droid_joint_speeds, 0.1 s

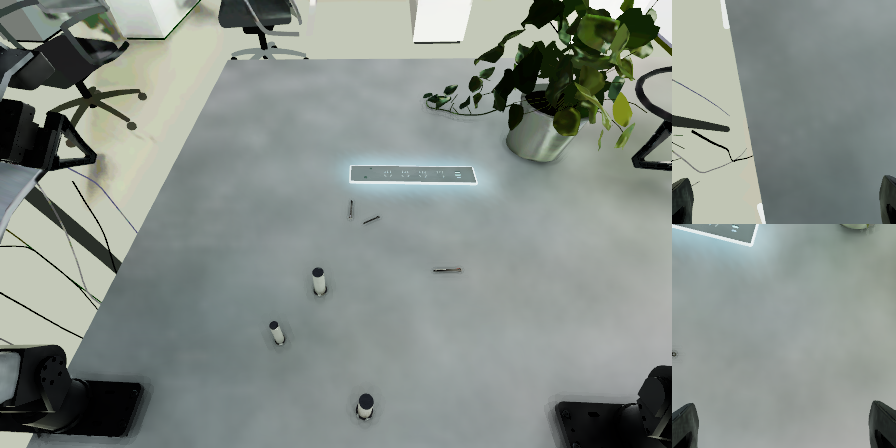R joints -10 70 81 -73 -12 -21, 273 -409 277, 50 13 -86, 26 -97 0, 83. L joints 3 65 78 -70 7 12, 262 390 282, 54 -10 -84, -20 -98 -1, 91. Camera -80 -10 565, 62 5 -78, 5 -100 -3

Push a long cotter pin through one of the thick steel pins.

[0.07, -0.05, -0.29, 0.15, -0.14, -0.23, 0.20, -0.22, -0.20, -0.36, 0.23, 0.08, 0.06, 0.09]
